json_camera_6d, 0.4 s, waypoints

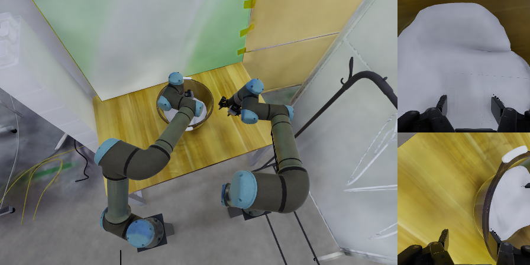R 152 -127 1181, -34 25 91, -83 -53 -17, 59. L -118 -142 1299, 0 42 91, 19 89 -41, 65. Camera 1250, 0 -43 -90
{"right": {"position": [0.152, -0.127, 1.181], "rotation": [-0.440, 0.809, -0.389, -0.830, -0.532, -0.166], "gripper": 0.059}, "left": {"position": [-0.118, -0.142, 1.299], "rotation": [0.981, -0.174, 0.083, 0.192, 0.890, -0.414], "gripper": 0.065}}

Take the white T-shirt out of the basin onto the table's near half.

{"right": {"position": [0.152, -0.127, 1.181], "rotation": [-0.441, 0.808, -0.389, -0.830, -0.533, -0.166], "gripper": 0.060}, "left": {"position": [-0.117, -0.113, 1.356], "rotation": [0.983, -0.166, 0.079, 0.184, 0.891, -0.415], "gripper": 0.064}}
